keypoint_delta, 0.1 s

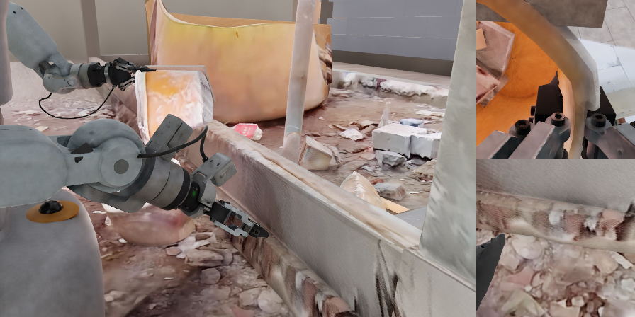R 23 337 626, 66 59 46, 58 0 -82, 92. L -238 134 1152, 98 -7 -17, -10 -98 -17, 10. Camera 611, 0 32 95, 100 -1 0

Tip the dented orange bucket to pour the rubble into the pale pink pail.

L468525495494466531498446527
